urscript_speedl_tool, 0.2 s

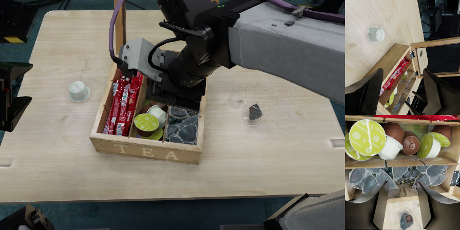R 18 448 319, -40 89 23, 9 -21 97, 47. L -264 379 296, -1 47 88, 28 -84 45, 64. Camera 557, 1 85 52, 100 -1 0

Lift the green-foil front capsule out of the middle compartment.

speedl(in_tool([0.156, -0.068, 0.017, 0.78, 0.37, -0.38]), a=5) # right
rq_move(81) # right
speedl(in_tool([0.000, 0.000, 0.000, 0.00, 0.00, 0.00]), a=5) # left
rq_move(67) # left
